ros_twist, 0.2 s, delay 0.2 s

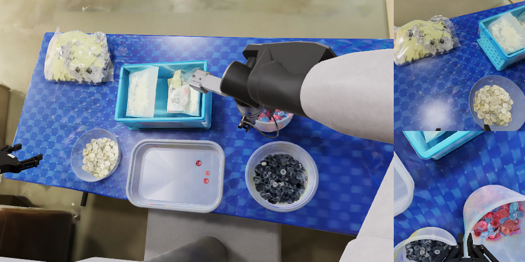R 370 -163 118, 4 -2 -100, 87 -50 4, 5. L 265 430 177, 53 -21 -82, -38 -93 -1, 70. Camera 150 -197 869, 24 22 -94, 6 -97 -22

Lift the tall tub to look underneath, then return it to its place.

right_twist: {linear: {x: 0.084, y: -0.071, z: 0.001}, angular: {x: 0.00, y: 0.00, z: 0.00}}
right_gripper: {position: 0.000}
left_twist: {linear: {x: 0.000, y: 0.000, z: 0.000}, angular: {x: 0.00, y: 0.00, z: 0.00}}
left_gripper: {position: 0.070}
